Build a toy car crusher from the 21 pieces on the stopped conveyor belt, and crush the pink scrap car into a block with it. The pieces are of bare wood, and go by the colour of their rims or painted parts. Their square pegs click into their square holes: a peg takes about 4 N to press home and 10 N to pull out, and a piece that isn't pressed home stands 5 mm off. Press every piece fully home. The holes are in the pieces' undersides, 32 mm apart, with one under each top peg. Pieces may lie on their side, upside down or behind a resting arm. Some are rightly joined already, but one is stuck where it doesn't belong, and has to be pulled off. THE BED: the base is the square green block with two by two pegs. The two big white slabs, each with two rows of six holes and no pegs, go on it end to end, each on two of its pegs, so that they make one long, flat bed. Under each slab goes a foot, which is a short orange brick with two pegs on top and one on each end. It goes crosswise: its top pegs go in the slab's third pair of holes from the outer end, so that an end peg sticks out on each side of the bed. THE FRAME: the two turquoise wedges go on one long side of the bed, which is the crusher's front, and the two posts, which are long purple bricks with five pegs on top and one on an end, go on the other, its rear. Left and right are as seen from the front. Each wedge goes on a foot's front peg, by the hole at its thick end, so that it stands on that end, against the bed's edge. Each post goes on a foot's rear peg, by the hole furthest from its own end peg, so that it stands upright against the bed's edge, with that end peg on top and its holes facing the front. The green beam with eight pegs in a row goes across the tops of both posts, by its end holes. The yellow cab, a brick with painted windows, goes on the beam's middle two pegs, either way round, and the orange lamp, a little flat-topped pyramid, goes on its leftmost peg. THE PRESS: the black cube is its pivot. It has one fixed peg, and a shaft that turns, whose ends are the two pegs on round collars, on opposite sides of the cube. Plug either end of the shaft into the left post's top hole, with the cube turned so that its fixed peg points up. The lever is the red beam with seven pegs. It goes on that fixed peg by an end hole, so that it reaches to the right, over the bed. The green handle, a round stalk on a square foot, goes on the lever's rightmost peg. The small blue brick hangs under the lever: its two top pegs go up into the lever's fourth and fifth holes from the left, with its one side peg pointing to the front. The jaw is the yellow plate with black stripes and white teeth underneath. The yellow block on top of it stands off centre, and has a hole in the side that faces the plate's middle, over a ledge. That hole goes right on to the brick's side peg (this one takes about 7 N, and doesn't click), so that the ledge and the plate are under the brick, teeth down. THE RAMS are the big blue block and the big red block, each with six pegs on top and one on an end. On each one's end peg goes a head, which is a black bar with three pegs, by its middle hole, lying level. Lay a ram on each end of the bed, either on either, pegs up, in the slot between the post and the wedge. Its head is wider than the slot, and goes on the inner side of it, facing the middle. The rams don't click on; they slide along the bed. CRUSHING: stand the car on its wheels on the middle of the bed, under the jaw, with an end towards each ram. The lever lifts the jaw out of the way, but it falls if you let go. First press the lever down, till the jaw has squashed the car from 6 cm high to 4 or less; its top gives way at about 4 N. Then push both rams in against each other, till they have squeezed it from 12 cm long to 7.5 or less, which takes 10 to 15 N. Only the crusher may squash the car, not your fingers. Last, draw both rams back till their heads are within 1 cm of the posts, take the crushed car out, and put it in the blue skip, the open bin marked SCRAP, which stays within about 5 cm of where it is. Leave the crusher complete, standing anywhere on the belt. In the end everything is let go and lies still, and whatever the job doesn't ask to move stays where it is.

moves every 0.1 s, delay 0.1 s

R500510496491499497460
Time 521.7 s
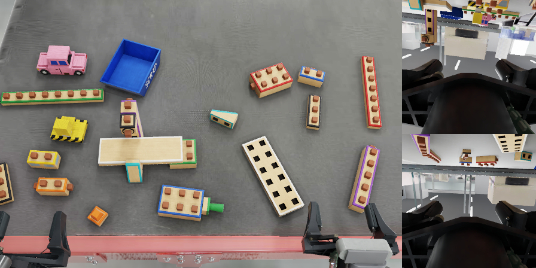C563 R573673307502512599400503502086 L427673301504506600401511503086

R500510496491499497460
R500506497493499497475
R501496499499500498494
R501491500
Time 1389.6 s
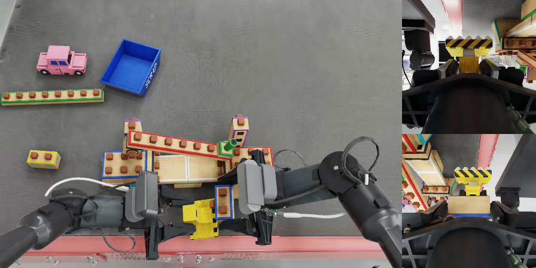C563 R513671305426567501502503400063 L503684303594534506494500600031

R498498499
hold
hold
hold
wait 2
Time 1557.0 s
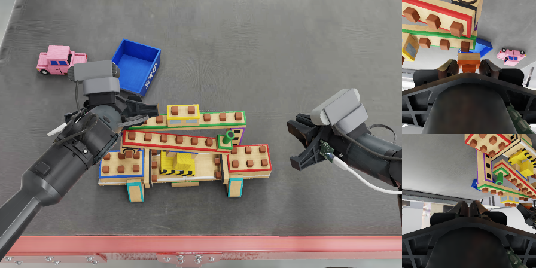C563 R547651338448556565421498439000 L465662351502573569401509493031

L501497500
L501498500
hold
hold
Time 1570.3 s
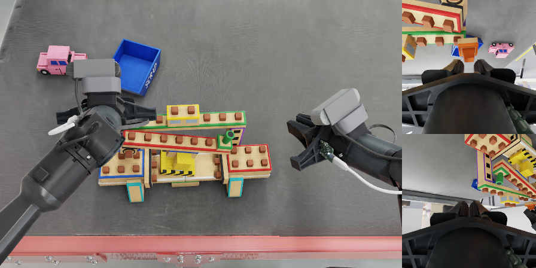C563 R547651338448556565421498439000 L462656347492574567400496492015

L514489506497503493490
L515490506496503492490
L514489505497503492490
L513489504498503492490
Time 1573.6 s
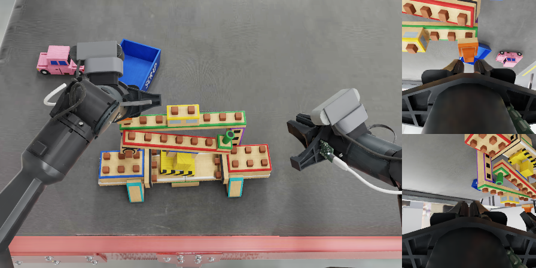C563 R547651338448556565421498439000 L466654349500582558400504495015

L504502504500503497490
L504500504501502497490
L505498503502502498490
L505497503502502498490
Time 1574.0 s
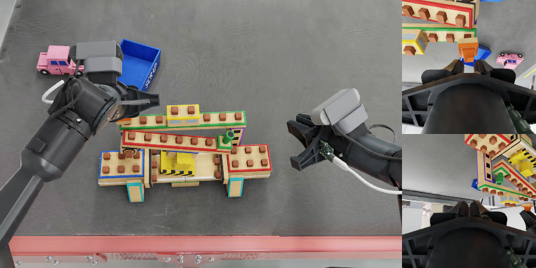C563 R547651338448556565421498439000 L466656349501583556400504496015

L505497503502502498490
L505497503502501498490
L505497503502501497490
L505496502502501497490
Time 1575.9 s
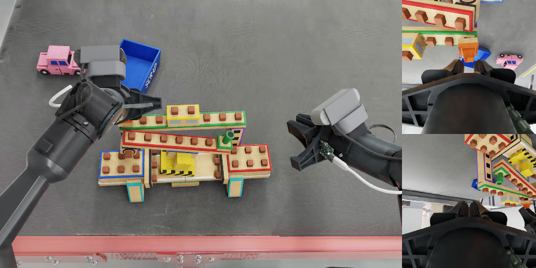C563 R547651338448556565421498439000 L466659350499583556400502495015

L509505490497501498490
L512505489497501497490
L515505489497501496490
L517504490497502495490
L518503491498502495490
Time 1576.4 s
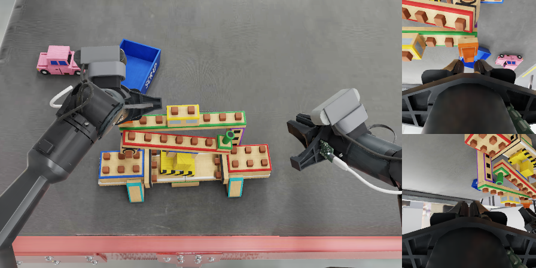C563 R547651338448556565421498439000 L466659350499583556400502495015

L516503492498502496490
L513503492498502497490
L511503494499501498490
L508502495
L508502495499501499490
L509502495
L509502494
L509502494
L509502494
L509502494
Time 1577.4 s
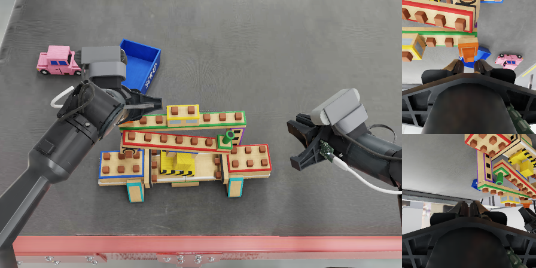C563 R547651338448556565421498439000 L466659350499583556400502495015

L509502494
L508502495
L507502496
L506502497
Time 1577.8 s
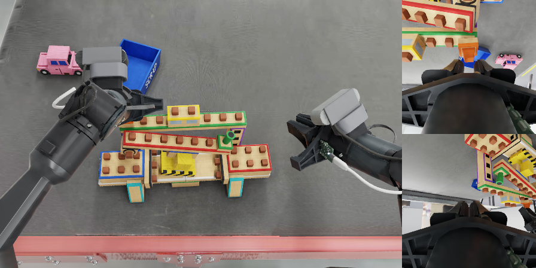C563 R547651338448556565421498439000 L466659350498582557400501495015

L506502497
L506502497
L506502497
L505502497
L505501497
L505502497
L505502497
L505502497
L505502497
L505502497
L504501497
L504501498
L504501498
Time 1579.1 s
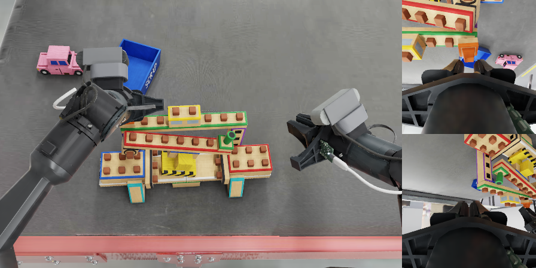C563 R547651338448556565421498439000 L467659349498582557400502495015

L503501498
L503501498
L503501498
L503501498
L503501498
L503501499
L503501499
L503501499
L503501499
L502501499
L501504498500500502490
L499507498501499505490
L501507498502499506490
L503507498503499505490
L499507498503498506490
L495507499503497507490
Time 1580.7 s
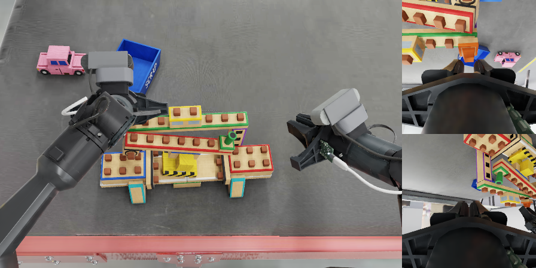C563 R547651338448556565421498439000 L468659349494580559400497494015

L497510498502497506490
L499513498502498505490
L498517497499497504490
L498521496496497504490
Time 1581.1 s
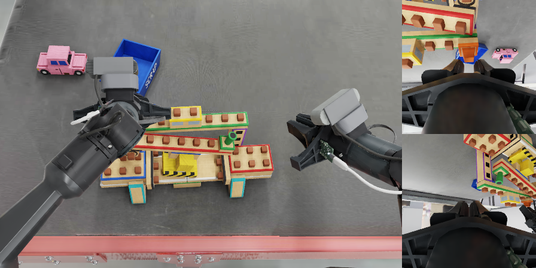C563 R547651338448556565421498439000 L468659348490577563401493492015

L499524494493497503490
L501529492491498502490
L497529492490497504490
L494530491490496505490
L496529491490497504490
L498529492490497504490
L497522495493498503490
L497514498496498503490
L497509501499499503490
L497504503501499502490
L498502503
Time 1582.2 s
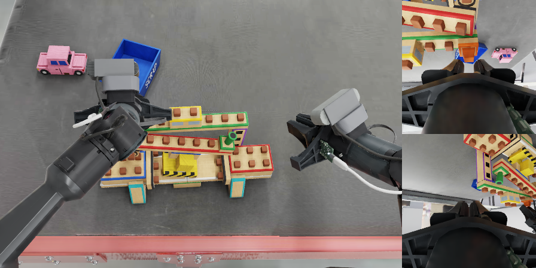C563 R547651338448556565421498439000 L468660348489577563401493492015

L497500504502499502490
L497500504
L497500504
L497500504
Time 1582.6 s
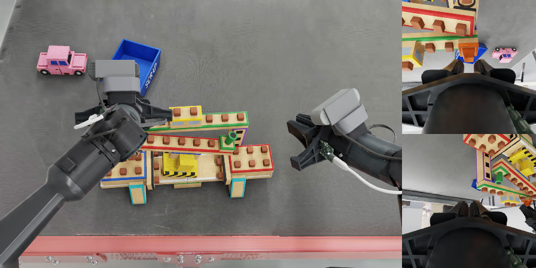C563 R547651338448556565421498439000 L468660348489576563401493492015

L497500504
L497500504
L497500504
L497500504
L497500504
L497500503
L498500503
L498500503
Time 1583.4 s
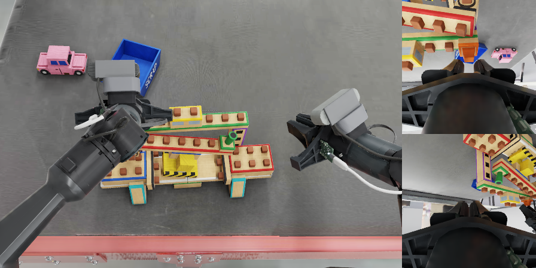C563 R547651338448556565421498439000 L468660348489576564401493491015

L498500503
L498500503
L498500503500500501540
L498500503500500501540
L497500503501500501540
L489494507503499502540
L486490508503498502528
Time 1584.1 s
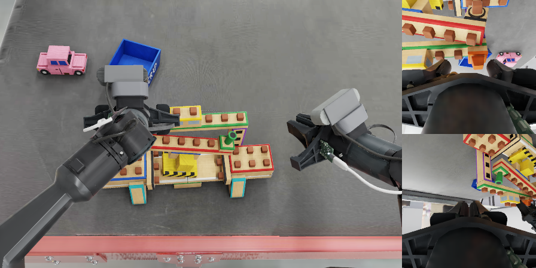C563 R547651338448556565421498439000 L472663346491578561400494494065

L485489508503498502513
L485489508504498502500
L485489508504498502500
L485489508504498502500
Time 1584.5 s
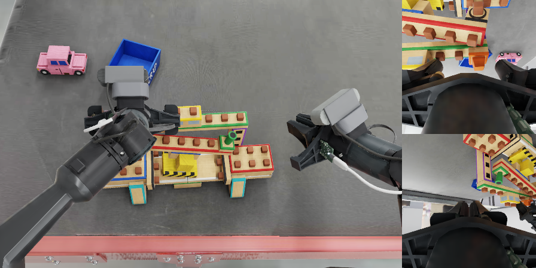C563 R547651338448556565421498439000 L472663346491578561400494494085

L485489508504498503500
L485489508503498503500
L486489507503498502500
L486489507503498502500
L487490507503498502500
L487490506503499502500
L487490506503499502500
L487490507503499502500
L487490506503498502500
L487490506503498502500
L488490506503499502500
L487490506503499502500
L487490506503499502500
L488490506503499502500
L488490506503499502500
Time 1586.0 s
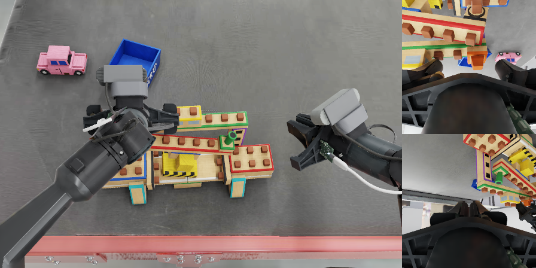C563 R547651338448556565421498439000 L471663347491578562400494493085

R498503501499501500500 L488488503503499502500
R495506501499502499500 L487487501503499502500
R494508502499503499540 L487486497503500502500
R494510501499504498540 L487484492503501502500
R493510501500505498534 L487483488503502502500
R492509500501505498514 L487483485503502503500
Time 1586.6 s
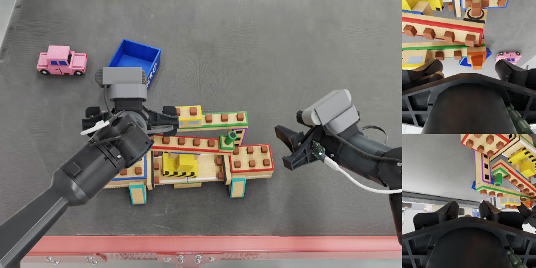C563 R545654339450557565420498441037 L471662345492578562400494494085

R491507500503506498500 L486486483503501503500
R490506500505507498500 L486488483503501503500
R490504501507507499500 L485490483503501503500
R490502501508507500500 L485492484502500503500
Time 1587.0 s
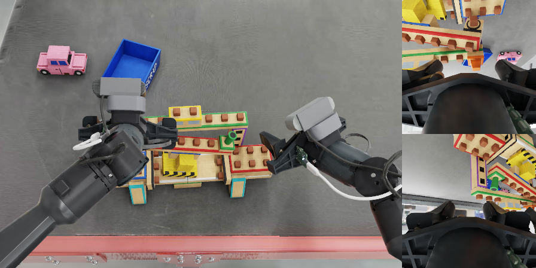C563 R539658338454557568416498445045 L472660337495577563400494499085

R491500502510507501500 L485494484502499503500
R492498502511507502500 L485496484502499503500
R493497502512507503500 L485499484503499503500
R494496503512507503500 L485501485503499503500
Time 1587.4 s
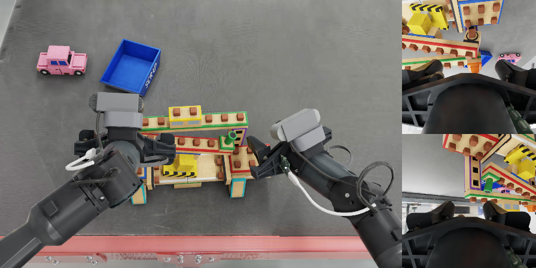C563 R534661337456551574413496450045 L471660330496577563400494502085

R495496503512507504500 L484506487503500503500
R496495503513507504500 L484509489503500503500
R497494502513506504500 L484519493504501502500
R497493502513506504500 L484528496504502502500
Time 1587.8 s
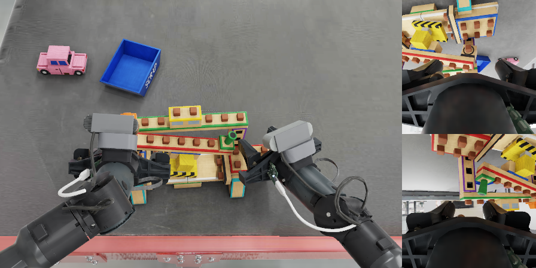C563 R531663336457544578411493455045 L469664324497577563400493503085

R500491503511505503500 L487520501504501502500
R502491503510504502500 L489518508504502503500
R502491503509503500500 L490517513504502503500
R501492503509502499500 L489519515503503503500
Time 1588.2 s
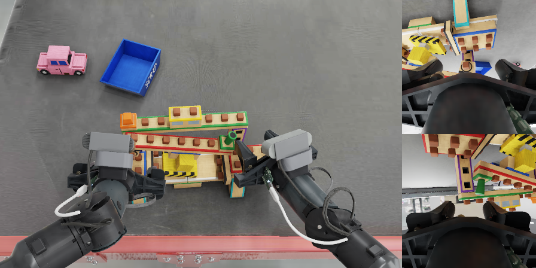C563 R530664336458538583409487461045 L468674322500576565400493507085

R500491503510501498500 L489517514503502503500
R501491503509501498500 L490513513503501503500
R501491503509500497500 L491507511502500503500
R500492503509500496500 L491506512502500504500
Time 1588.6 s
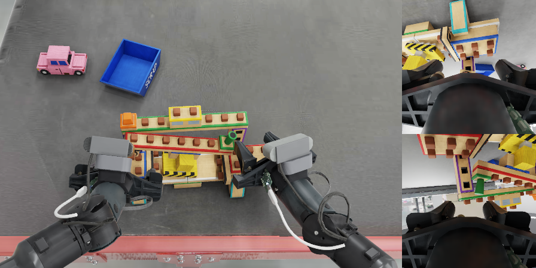C563 R530664335459535584409485462045 L467679324502575566401494510085

R500491503509500496500 L490506513502500504500
R500491503509500496500 L490508513501500504500
R500491503509501497500 L491508513501500504500
R500492503509501497500 L491508513501500505500
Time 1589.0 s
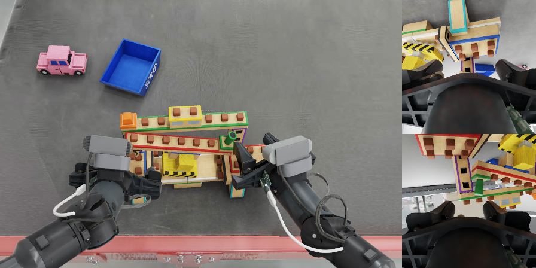C563 R530664335459534585409484463045 L466681326504575566401495510085

R500492503509501497500 L491508513501501505500
R501491503508500496500 L491506511501500505500
R501490503508499496500 L491504509501500505500
R501490503508499496500 L491502507501500505500
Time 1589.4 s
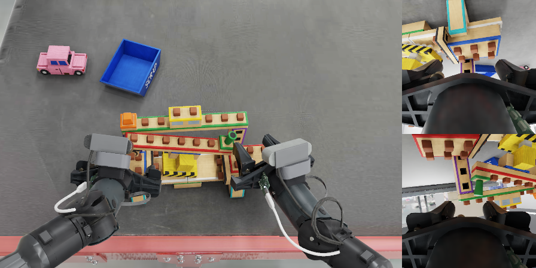C563 R530665335460533586408483464045 L466683328504575566401495511085

R501490503508499496500 L491502507501499505500
R500490503508499495500 L491501507501499504500
R500489504508499495500 L491501507501499504500
R501489504508499495500 L491501507501499505500
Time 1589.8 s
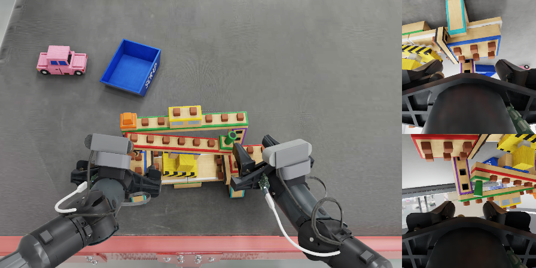C563 R530665335460533586408482464045 L466683328504575567401495512085

R501489504508499495500 L491501507501499505500
R501489504508499495500 L491501507500499505500
R500489504508499495500 L491501506500499504500
R500489504508499495500 L491501506500499504500
R501489504509499495500 L491501506501499504500
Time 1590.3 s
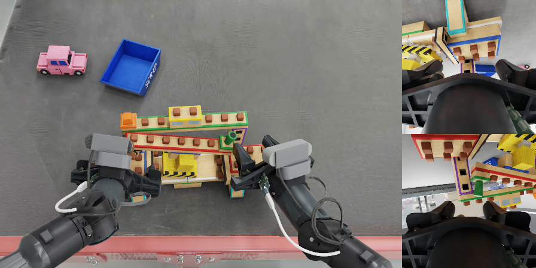C563 R530665335460533586408482464045 L466683328504574567401494512085

R501489504509499495500 L491501506501499504500
R501489504508499495500 L492501506500499504500
R500489504508499495500 L492500506501499504500
R500489504508499494500 L492500507501499504500
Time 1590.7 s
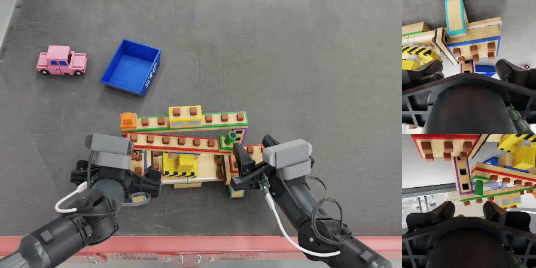C563 R530665335460533586408482464045 L466683328504575566401494512085

R498490504509500497500 L492501508501498504500
R495492505509501499500 L491501509501499504500
R492494505510503502500 L488503516501498505500
R490495505510504504500 L485504522502497506500
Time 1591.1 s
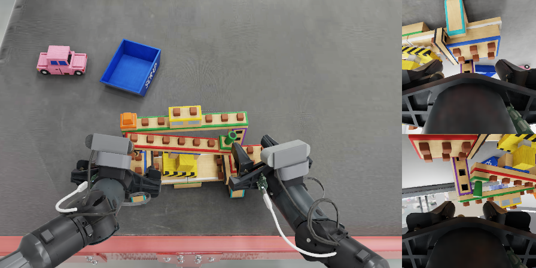C563 R529666335461531587408481465045 L466684328504575566401494512085

R489497504512507506500 L486508519502497506500
R488497503513508507500 L489509515502498505500
R489496500514509507500 L491509510502499503500
R489494497515508506500 L490509508501498503500
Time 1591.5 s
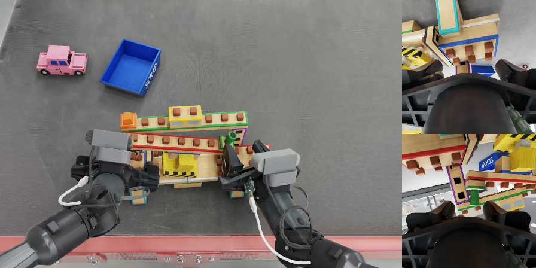C563 R525670335467527591407474474045 L464687332501574567401492511085

R490491495516507503500 L487506507500498504500
R491488494516505502500 L484503506500498504500
R493484496515502500500 L484502506500498505500
R493481497513499499500 L483502505500498505500
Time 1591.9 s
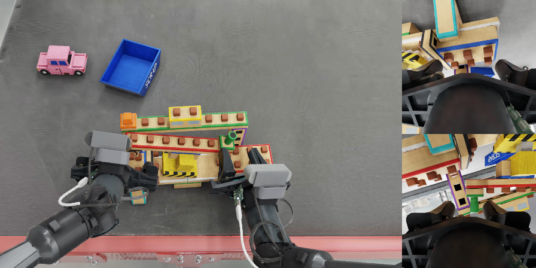C563 R524674334478520595406470485045 L463689332501574567401492510085

R493480498512496498500 L482500505500498504500
R492481499511495497500 L483500505500498504500
R492481499510495497500 L482499504501498504500
R492481499510495497500 L482499503501497505500
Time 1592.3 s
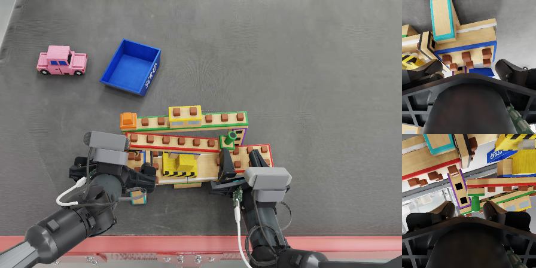C563 R525674334480518596406469486045 L462689332502574567401492511085

R491481499511495497500 L483499504500497504500
R491481499511495497500 L484498504500497504500
R491481499511494497500 L487498504501498504500
R491480499511494497500 L489497505501498503500
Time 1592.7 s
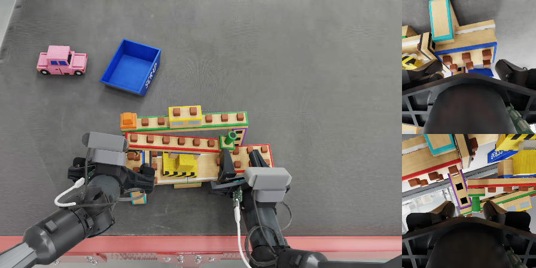C563 R525674334480518596406469487045 L462689332502574567401492511085

R491481499510495498500 L489497505501498503500
R491481499510494497500 L488497505501498504500
R491480499511494497500 L488497505501498504500
R491480499511494497500 L488497505501498504500
R491480499511494497500 L488497505501498504500
R491480499511494497500 L488497505501498504500
R491481499511494497500 L488497505501498503500
R491481499511494497500 L488498505501498503500
R491480499511494498500 L488497505501498504500
R491480499511494497500 L488497505501498504500
R491480499511494497500 L488497505501498504500
R490480499511494497500 L488497505501498504500
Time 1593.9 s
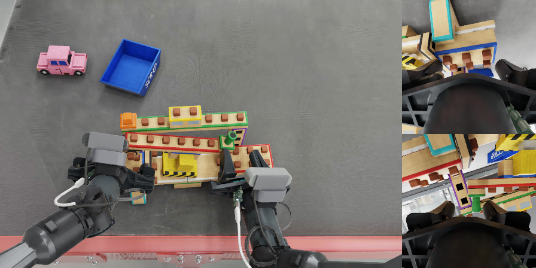C563 R525674333480519596406469487045 L462689332502574567401492511085

R491480499511494497500 L488497505501498504500
R500500500500500500500 L500500500500500500500
hold
R497496500 L498499501
R493487501507496498500 L494499503
R491483502509495497500 L493499503
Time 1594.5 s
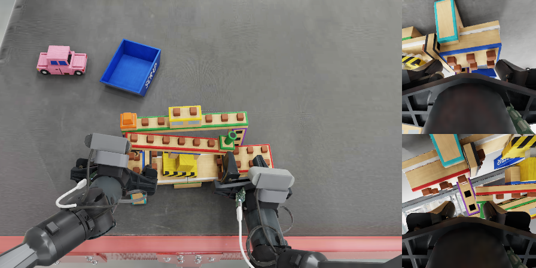C563 R528678333485526595406466494045 L464690331504574567401493513085

R490482502509494497500 L493499503
R490482502509494497500 L493499503
R490482502509494497500 L492499503
R490482502510494497500 L492499504
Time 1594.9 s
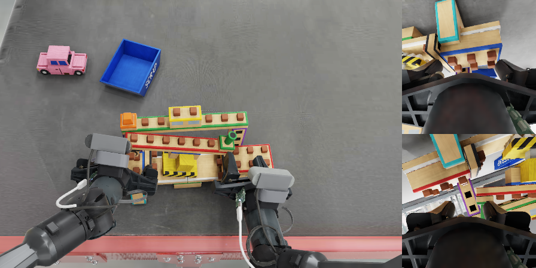C563 R528679333485526595406466494045 L464690331504574567401494513085

R490481502510494497500 L492499504
R490481502510494497500 L492498504
R490481502510495497500 L492498504
R490481502510495497500 L492499504
R491481502510494497500 L492498504
R490480502510494497500 L492498504
R490480503510494497500 L492498504
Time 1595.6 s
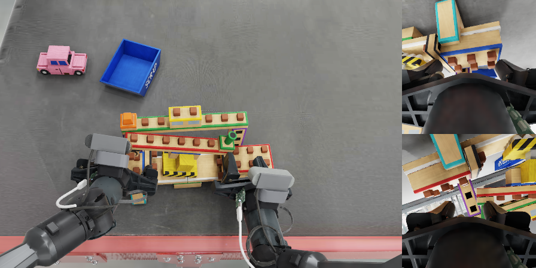C563 R528679333485527595406466495045 L464690331504575567401494513085

R490480502510494497500 L492498504
R490480502510494497500 L492498504
R490480502510494497500 L492499504
R490480503510494497500 L493499503
R490480503510494497500 L495499502
R490480502510494497500 L496499501
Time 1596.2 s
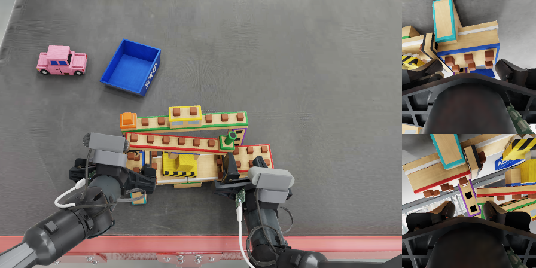C563 R528679333485527595406466495045 L463690332503575567401494512085

R489480502510494497500 L497499501
R489480502510494497500 L496499501
R490480503511494497500 L496499501
R490480503511494497500 L497499501
R490480502510494497500 L497499501
R490480502510494497500 L497499501
R490480502511494497500 L497499501
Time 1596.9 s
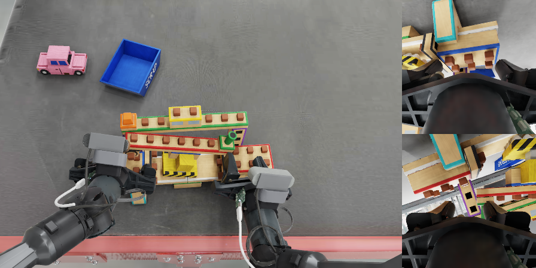C563 R528679333485527595406466495045 L463690332503575567401494512085

R490480502511494497500 L496499501
R490480502510494497500 L497498501
R490480503510494497500 L498499501
R490480503511494497500 L498499501
R490480502511494497500 L498499501
R490480502510494497500 L498499501
R490480502511494496500 L498499501
R490480503511494496500 L498499501
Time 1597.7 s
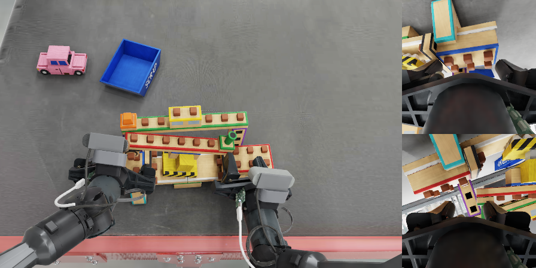C563 R528679333485527595406465495045 L462690332502575566401493511085

R490480503511494496500 L499499501
R490480502511494496500
R490479502511494497500
R490479503511494497500
R490479503511494497500
R490479502511494497500
R490479502511494497500
R490479502511494497500
R490479503511494497500
R490479503511494497500
R490479502511494497500
R490479502511494497500
R490479502511494497500
R490479503511494497500
R490479503511494497500
R488474505511493498500
R482459510511489501500
R477437515513485504500
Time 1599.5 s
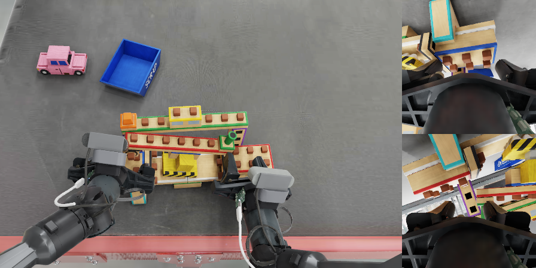C563 R527679333484527595407465495045 L462690332502575567401492511085

R476417517517482504500
R481412513519482501500
R488425507519485497500
R492449502516490495500
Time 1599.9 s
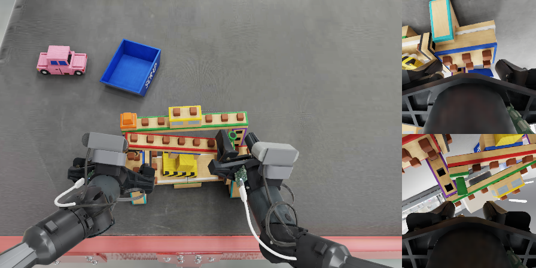C563 R521659339468519593413455479045 L462690332502575567401492511085

R494467499513494494500
R495475499512495494500
R496475499512496495500
R497475499512497495500
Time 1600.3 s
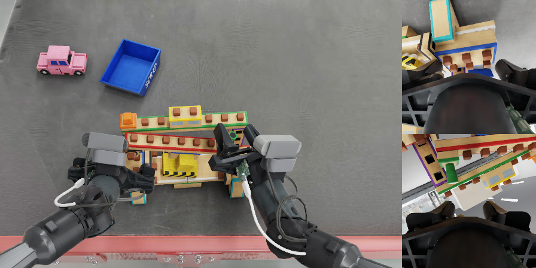C563 R520657339465518592413456476045 L462690332502575567401492511085

R497475500512497496500
R497475500512497496500
R497475499512497496500
R497475499512497496500
R497475500512497496500
R497475500512497496500
R497475499512497496500
R497475499512497496500
R497475500512497496500
R500500500500500500500
hold
